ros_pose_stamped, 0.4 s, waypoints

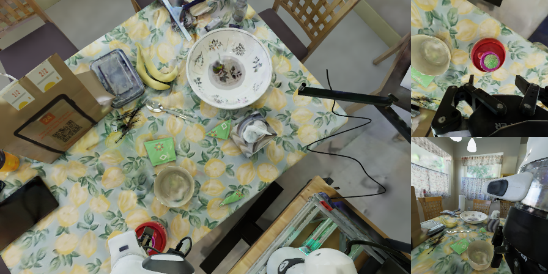R 393 257 182, 16 5 -99, -31 95 0, 88. Camera 364 -5 1060, 13 -14 -98, -73 -68 0
pose: {position: {x: 0.3930, y: 0.2573, z: 0.1821}, orientation: {x: -0.155, y: 0.984, z: 0.011, w: 0.082}}
gripper: {position: 0.0875}

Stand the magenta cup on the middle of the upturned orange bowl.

finished: true
